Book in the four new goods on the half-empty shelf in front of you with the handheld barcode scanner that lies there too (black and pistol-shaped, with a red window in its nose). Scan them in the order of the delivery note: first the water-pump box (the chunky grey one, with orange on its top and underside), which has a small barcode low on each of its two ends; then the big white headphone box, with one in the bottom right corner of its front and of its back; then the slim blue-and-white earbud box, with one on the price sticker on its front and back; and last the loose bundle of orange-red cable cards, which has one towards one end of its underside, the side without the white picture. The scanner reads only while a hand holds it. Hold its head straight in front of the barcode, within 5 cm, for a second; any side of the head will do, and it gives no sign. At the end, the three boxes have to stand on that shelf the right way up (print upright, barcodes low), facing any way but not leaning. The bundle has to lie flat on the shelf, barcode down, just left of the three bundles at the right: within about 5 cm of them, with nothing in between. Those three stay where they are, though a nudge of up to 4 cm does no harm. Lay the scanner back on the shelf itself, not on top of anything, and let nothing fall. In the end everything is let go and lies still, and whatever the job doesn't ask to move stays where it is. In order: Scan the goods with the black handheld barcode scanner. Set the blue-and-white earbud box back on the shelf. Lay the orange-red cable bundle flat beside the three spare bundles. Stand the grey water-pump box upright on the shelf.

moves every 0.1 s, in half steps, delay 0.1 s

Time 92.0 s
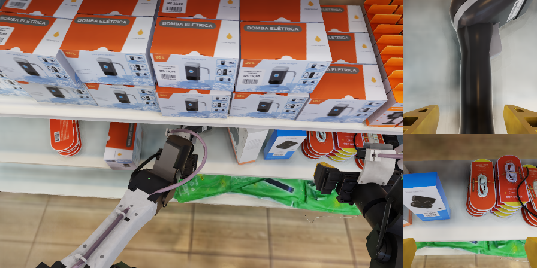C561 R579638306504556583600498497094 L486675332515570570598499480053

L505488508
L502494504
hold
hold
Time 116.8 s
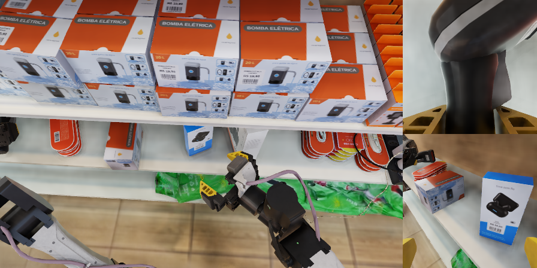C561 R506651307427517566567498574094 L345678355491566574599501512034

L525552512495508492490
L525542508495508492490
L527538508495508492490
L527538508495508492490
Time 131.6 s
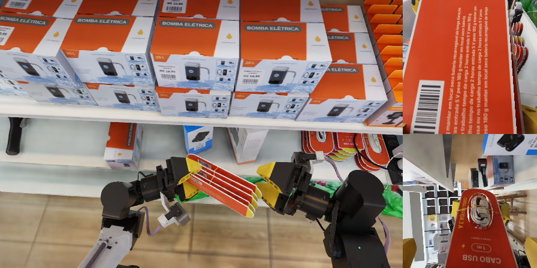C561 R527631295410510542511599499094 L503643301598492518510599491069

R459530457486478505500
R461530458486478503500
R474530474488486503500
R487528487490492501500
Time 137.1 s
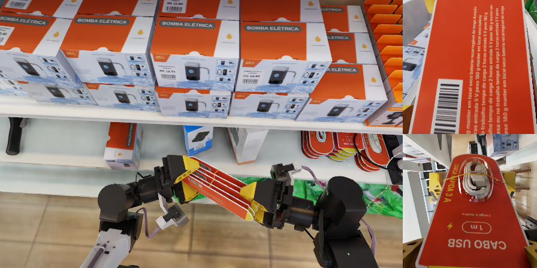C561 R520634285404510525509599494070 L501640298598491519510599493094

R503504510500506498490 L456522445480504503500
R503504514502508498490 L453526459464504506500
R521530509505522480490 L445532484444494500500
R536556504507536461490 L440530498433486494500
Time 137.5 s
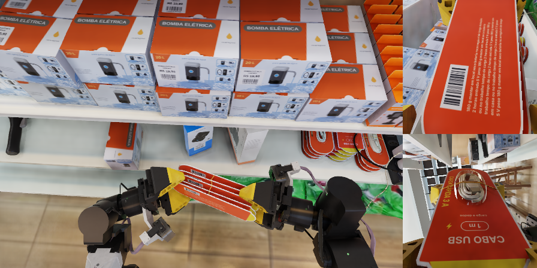C561 R520635286404512527509599491069 L493640292597494522509599486094

R562560498528544436490 L431526521423470481500
R584560502546550415490 L423510545424452473500
R500500500500500500490 L500500500500500500500
R500500500500500500490 L500500500500500500500
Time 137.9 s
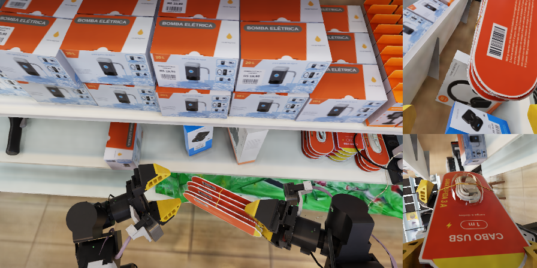C561 R527645283418534546533594489069 L485641296593496538519591463094

R482470471493484516490 L519522487496516502500
R487468461503484508490 L504534496482508499500
R484448477519484511490 L504528494486508499500
R485450479517484511490 L504526494486508499500
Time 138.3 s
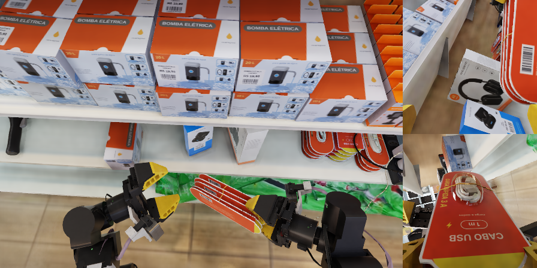C561 R526648283417536543530593479069 L487640295594496534516593467094

R485452479517484511490 L506526494486510499500
R485452479517484511490 L506526494486510499500
R485454481517484511490 L504526494488508499500
R487458483513484509490 L503522492490508501500
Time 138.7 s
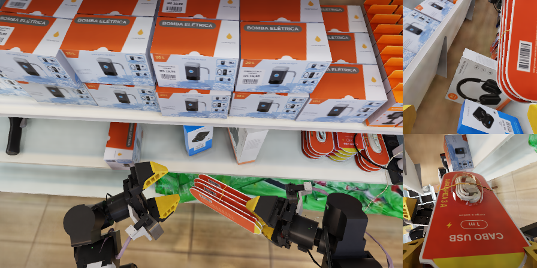C561 R526646282416534542529594482069 L487641295594497533516592464094

R489468485511488507490 L503518492492506501500
R491482489504490506490 L504514494494504500500
R496496494 L502510496
L500506498
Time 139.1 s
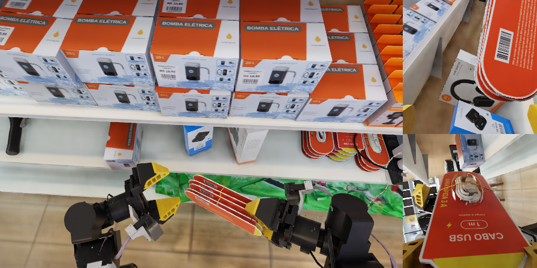C561 R525642280413529539526596488069 L487643294595498531515591460094

hold
hold
hold
hold
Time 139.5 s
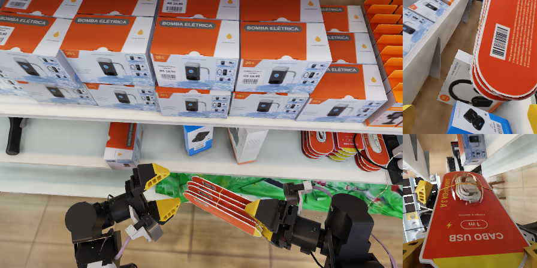C561 R525641280412528538526596489069 L487643294595498531515591460094

hold
hold
L491508509484494493500
L481518519465486488500
L466526534443472480500
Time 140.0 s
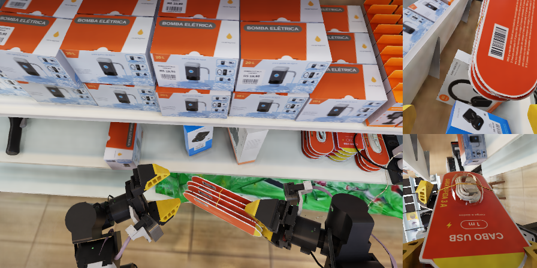C561 R525641280412528538526596489069 L487645294595498532517587453094

L451522549436460476500
R514512507501514488490 L436514562432444474500
R529524512500526476490 L427510571428434471500
R555532518507540457490 L417500574432424474500
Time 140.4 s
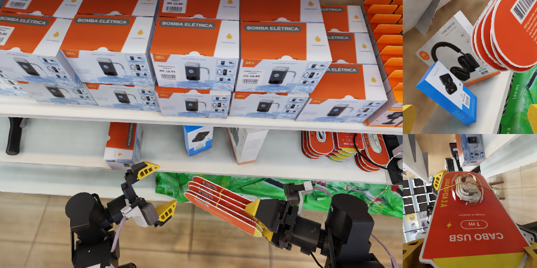C561 R526643280415533541529595485069 L479654301585505552542554427094

R576530523514550443490 L409498572432418476500
R594522526524554432490 L398498567435412480500
R608520527527556426490 L390496561439408484500
R612514525525552428490 L381496554443404490500
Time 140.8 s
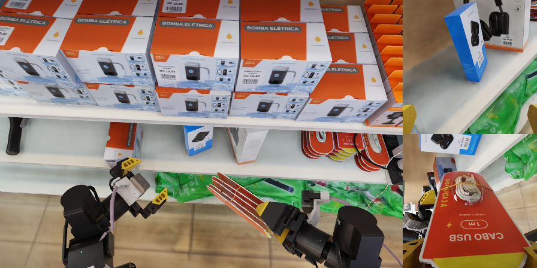C561 R536647281439550562551584483069 L468658310561525575574516435094

R612512523523548430490 L377496546445400492500
R600504525522540436490 L380488540456404499500
R594500526520536441490 L384480536464410504500
R582498531520530443490 L402470539478426505500
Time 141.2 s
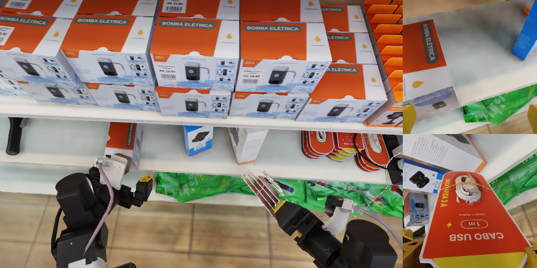C561 R549649285469557576571567478069 L451662315525550583596498472094

R574494535520524443490 L419462543488438507500
R565494540520518445490 L447466550500460504500
R557504542517516447490 L468472554506476504500
R548512555517512449490 L483478543508488503500
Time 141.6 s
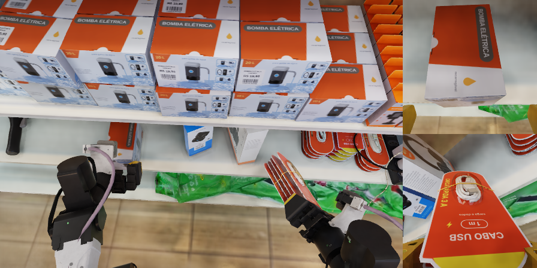C561 R557645290489550586584551481069 L442664322506558581600498494094

R541522567517510447490 L492482531504494502500
R533532576517508447490 L493476520506496502500
R527534576517508447490 L495470518508496501500
R521540573515508449490 L495466518510496501500
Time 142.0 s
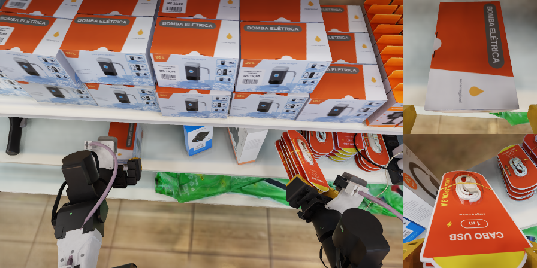C561 R560643303500535594593534487069 L442666323505560580600498496094

R516546567513510451490 L495464518510496501500
R514548561511512453490 L495464518510498503500
R514548555511514455490 L495464518510498503500
R516544553515516457490 L495470514508498501500
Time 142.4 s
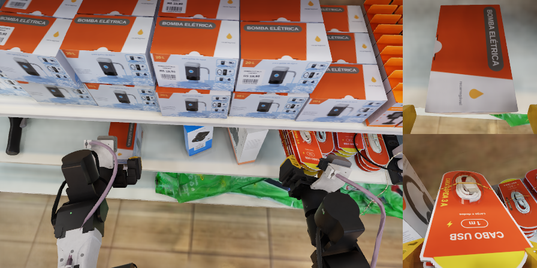C561 R560646317507521597598515490069 L442663324504558581600498496094

R517542551517518459490 L497482508
R515558549508518463490 L498492504
R511578547496516468490
R509598547482512477490
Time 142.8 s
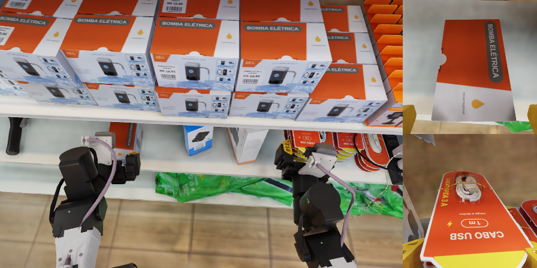C561 R561648328514506599599500486069 L441661325504557582600498497094

R511604547477510483490
R512578527481508491490
R513542507490508497490
R512510495500508500490
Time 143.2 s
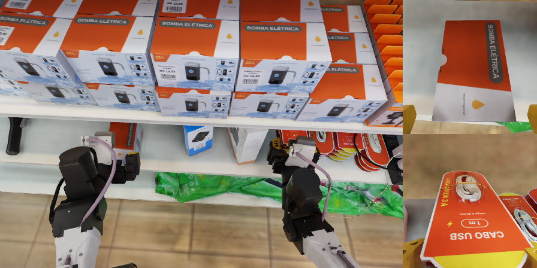C561 R560661334515516598599492486069 L441661325504556582600498497094

R514502493502508500490
R514504493502508500490
R514504493502508500490
R512506493500508500490
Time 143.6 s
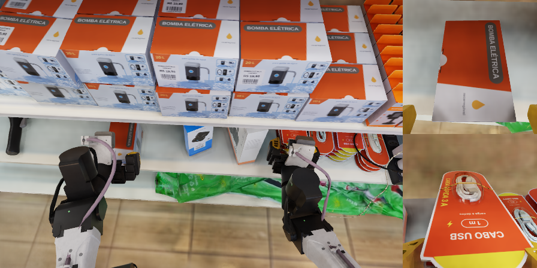C561 R561660335516514598599492485069 L441661325504556582600498497094

R510510493
R508510493
R504510494
R500508496
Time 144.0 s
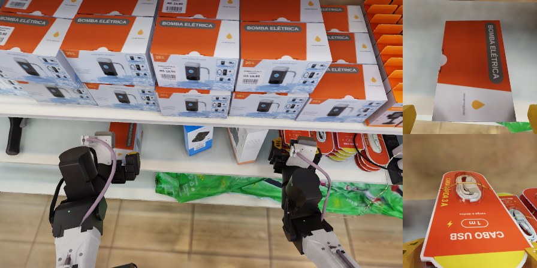C561 R562661334519515597598491482069 L441661325504556582600498497094

hold
hold
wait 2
R498506504504498502490 L501502508502500502500
R499512508510498503490 L501502516504500502500
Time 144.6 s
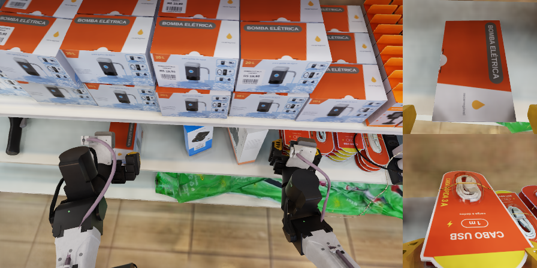C561 R562661334519514597598492482069 L441661326503556583600499497094

R497538512506496504490 L503512520
R495572514 L505524518
R497586512488496499490 L505530518
R497582510488496499490 L505534516
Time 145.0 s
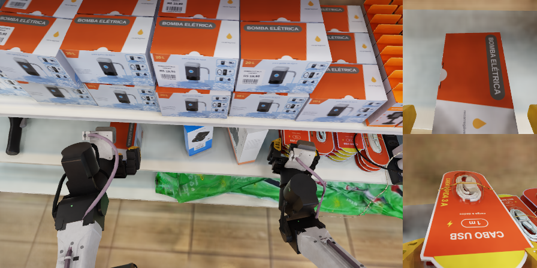C561 R562667336520509598598494481069 L441661330503553585600500496094

R496568506490496499490 L505538514
R496558506490496499490 L505540512
R498550506492496501490 L505542512494500498500
R498542506494496500490 L505546512494500498500
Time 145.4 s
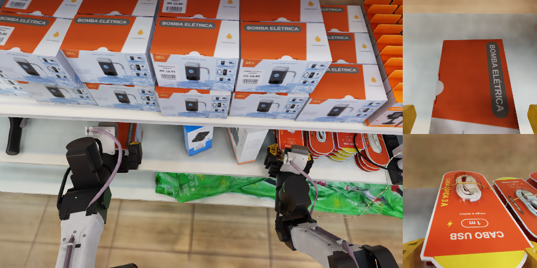C561 R562675336519512597598493481069 L441662335503552586600500496094

R498538504492496501490 L505550510492500499500
R496538502490496499490 L505554508490500497500
R496526502494496500490 L504560506488500497500
R498520502494496500490 L506562506488500497500
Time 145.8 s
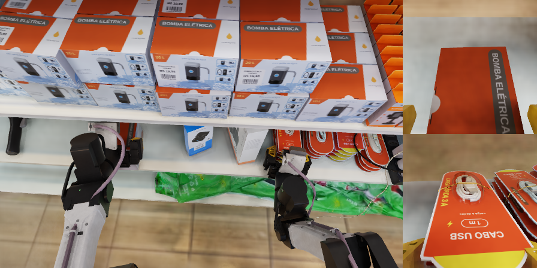C561 R562678337519513597598493481069 L441665339503551586600500496094

R496520500494496500490 L508554497488500497500
R496520500494496500490 L507546489488500497500
R496520500494496500490 L505538486490500499500
R496520500494496500490 L505536486490500499500
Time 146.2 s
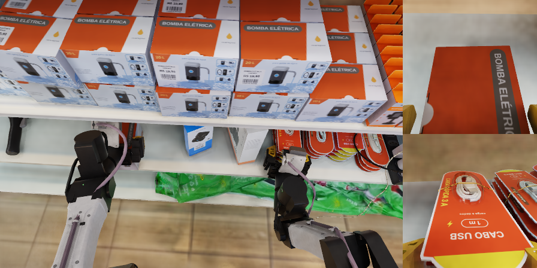C561 R562678337519512597598493482069 L441667341503552585600500496094

R498520500494496498490 L505536486490500499500
R496518500494496498490 L507536486490500499500
R496516498494498498490 L505532486492500499500
R496516498494498498490 L503520490
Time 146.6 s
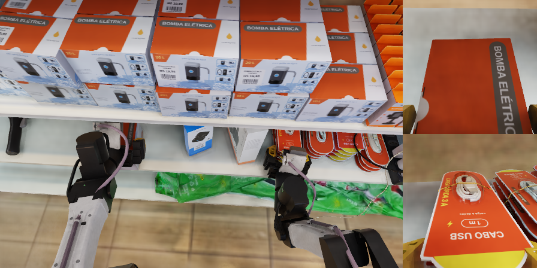C561 R563679337519512597598493482069 L442670340503554584600500496094

R496516498494498498490 L500510494
R496514498494498498490
R498514498494498498490
R498514498
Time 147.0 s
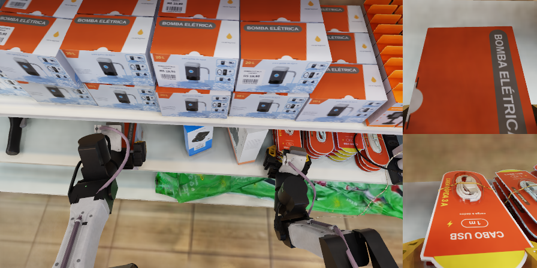C561 R563679337519512597598493482069 L442671339503555583600499496094

R496510498
R496510498
R498508498
R500508500
R500508500
R498506500
R498506498
hold
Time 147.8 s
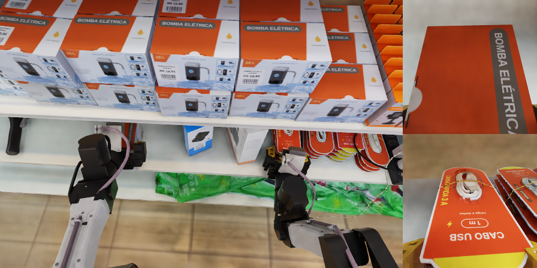C561 R562681337517515597598493483069 L442672339503556583600499496094

R502492500
R502492500
R502494500
R504494500
R504494500502502500527 L500498500500500500460
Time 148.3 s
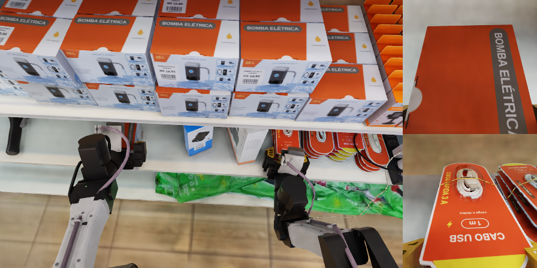C561 R562681337517515597598492484069 L442672339503556583600499496094

R502494500502502500527 L500498500500500500460
R502492500504502500522 L498498500500500500460
R502474506510502501500 L498498500500500500460
R502476506510502501500 L500498500500500500460
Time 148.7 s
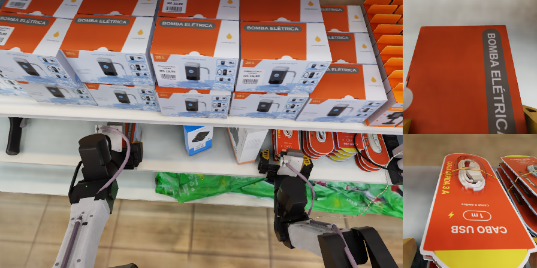C561 R562683336517518597598491485094 L443672339504555583600499495070

R502480506508502501500 L500498500500500500460
R499482488 L499492492496500500490
R496484470 L501488484492500501490
R497482452502504502500 L507468482499496484490
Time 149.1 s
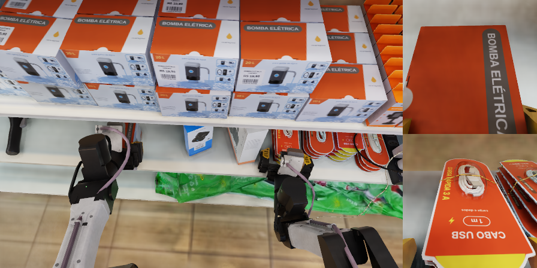C561 R562682335517517597598492484094 L443671337504557582600499495070

R492478446 L511450487508488467490
R492482442 L519442485512478439490
R494486442502506502500 L531432484517474417490
R500494446496516500500 L548428471513476399490
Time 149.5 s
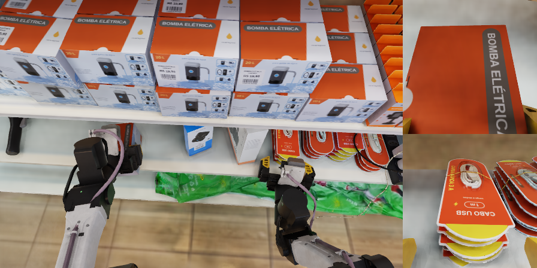C561 R560681326516517597598490485094 L443668333507557582597479506070

R505490452492524501500 L563428456511482389490
R499478458498528506500 L581432428502498384490
R490460463507530514500 L596432411496510384490
R460438469525524542500 L607426397497524390490
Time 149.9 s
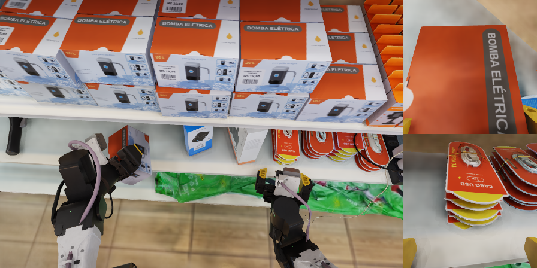C561 R557683317523526594597485480094 L450662322525549583572433518070

R434418474539520570500 L613418390501532398490
R406408472547510599500 L603420397506536411490
R391412465546502615500 L592422404509536423490
R387422457538496624500 L575434421508532439490
